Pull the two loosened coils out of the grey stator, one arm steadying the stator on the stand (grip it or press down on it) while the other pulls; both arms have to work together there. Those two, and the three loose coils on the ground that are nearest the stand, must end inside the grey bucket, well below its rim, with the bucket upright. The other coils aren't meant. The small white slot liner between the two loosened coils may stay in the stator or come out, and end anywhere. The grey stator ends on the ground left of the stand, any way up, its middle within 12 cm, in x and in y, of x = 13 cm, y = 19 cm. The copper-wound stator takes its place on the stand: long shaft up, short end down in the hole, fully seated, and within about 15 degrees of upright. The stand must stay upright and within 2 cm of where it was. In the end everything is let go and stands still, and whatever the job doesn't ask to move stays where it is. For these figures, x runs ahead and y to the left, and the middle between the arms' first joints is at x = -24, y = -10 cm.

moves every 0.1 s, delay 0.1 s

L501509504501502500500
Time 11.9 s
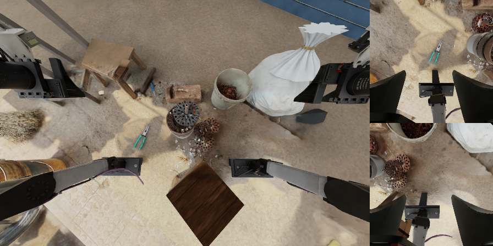C577 R608581295500589546600500499087 L402580295500586550600501498087

L502517509501503500500
L505532516503507500494
L507539521506510500494
L511549523506514500491
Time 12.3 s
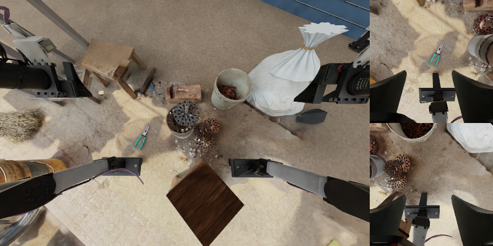C577 R608581295500589546600500499087 L402592301502586551600501495082

L513553525506516500494
L514556525506517500491
L514556526506518500494
L514558527505518500491
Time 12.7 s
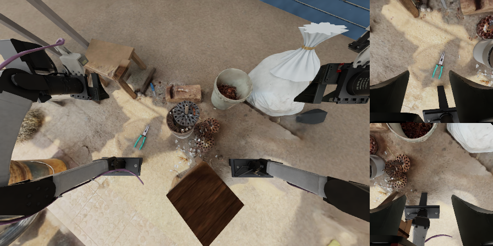C577 R608581295500589546600500499087 L404612312509582557598502482071

L514563529504518500494
L514567529503518499491
L514566528503518499494
L515565528503518499491
